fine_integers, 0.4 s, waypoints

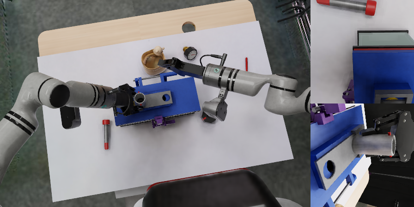R 406 -28 196, 48 78 -39, 12 39 91, 0. L 322 60 141, 1 -50 -87, 100 1 1, 32. Camera 155 35 984, 18 -3 -98, -17 -98 0
40571,-2815,19593,5291,23017,14752,0,32166,6036,14058,19142,19285,-5037,3187

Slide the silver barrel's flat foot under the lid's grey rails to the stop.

40572,-2838,19580,5300,23009,14762,0,32209,7057,14059,19142,19338,-5015,0
